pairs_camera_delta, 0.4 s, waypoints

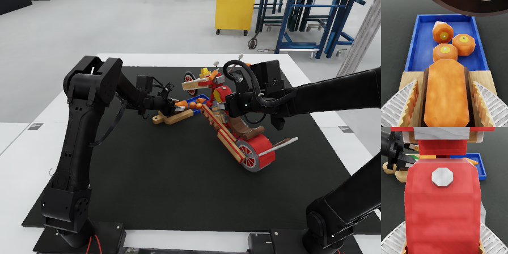R 120 -80 680, -44 -9 89, 85 -35 39, 42. L -53 -97 911, 76 -1 65, 54 55 -63, 48. Camera 566, -1 -75 -66

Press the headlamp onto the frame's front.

R: position x=-6 y=-28 z=-10 rotation rx=+6.4 ry=-2.2 rz=+1.5 grip=-41 | L: position x=-34 y=-18 z=-34 rotation rx=-0.2 ry=+0.5 rz=+0.1
